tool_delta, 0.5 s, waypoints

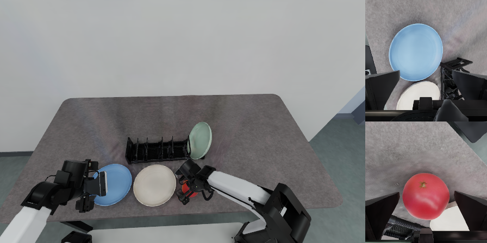R 50 788 285, -15 97 20, -76 1 -65, 92. L -327 666 262, -1 88 48, 0 -48 88, 92. Camera 834, 1 75 66, 100 -1 0

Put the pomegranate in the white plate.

R498500509499499501443 L500500500500500500501
